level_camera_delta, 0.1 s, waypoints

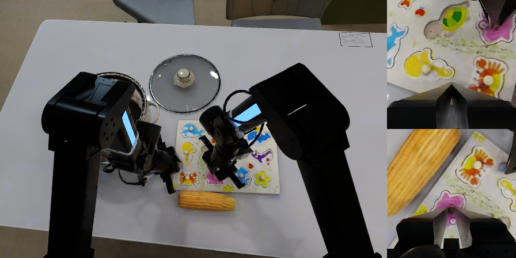R 12 830 282, -19 97 -14, -55 1 83, 11. L -85 830 315, 46 86 22, 25 11 -96, 0. Camera 850, -5 89 46, 100 6 0

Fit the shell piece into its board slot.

R500500500500500499512 L488510488495498506500
